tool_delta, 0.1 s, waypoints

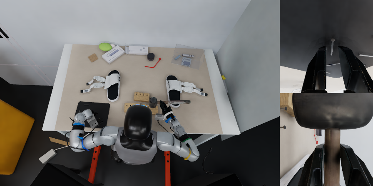R 158 930 436, -44 7 89, -3 -100 6, 20. L -324 1021 372, -19 94 28, -83 0 -55, 16. Camera 1037, 2 88 48, 100 -2 0

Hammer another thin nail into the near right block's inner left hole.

R501501501499500500480 L501500502500500499500
